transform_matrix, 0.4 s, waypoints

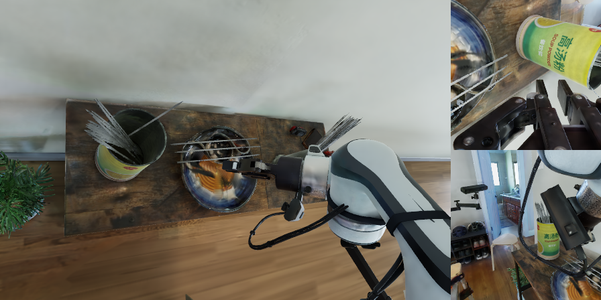R 533 -127 240, 26 62 -74, 11 74 66, 19. Camera 447 197 769, 20 -51 -84, -12 -86 49
matrix: -0.958 0.113 0.262 0.533 0.257 0.739 0.623 -0.127 -0.123 0.665 -0.737 0.240; gripper: 0.019

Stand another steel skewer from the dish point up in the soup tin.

matrix: -0.707 0.686 0.172 0.553 0.685 0.604 0.407 -0.196 0.175 0.406 -0.897 0.185
